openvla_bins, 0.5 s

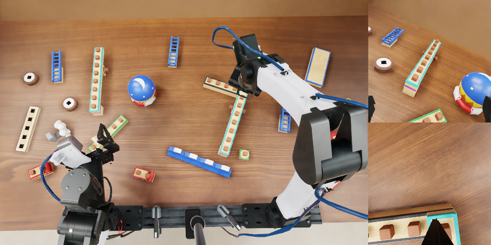R 207 -131 785, 15 -3 99, 89 44 -12, 0. L -262 33 631, -26 -82 51, 89 -40 -20, 92. Camera 780, 0 -30 -95

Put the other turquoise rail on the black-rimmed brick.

126 116 93 133 128 128 0 128 128 128 128 128 128 255
